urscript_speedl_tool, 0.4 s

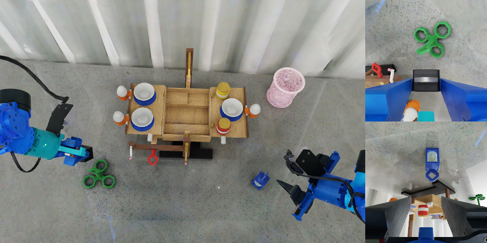R 249 670 178, -53 71 46, -65 1 -76, 48. L -243 672 230, 42 90 14, -88 36 31, 40. Camera 802, 1 91 42, 100 -1 0

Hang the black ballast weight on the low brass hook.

speedl(in_tool([-0.001, 0.000, 0.000, 0.00, 0.00, 0.00]), a=5) # right
rq_move(105) # right
speedl(in_tool([0.019, -0.076, 0.018, -0.03, 0.01, 1.20]), a=5) # left
rq_move(255) # left
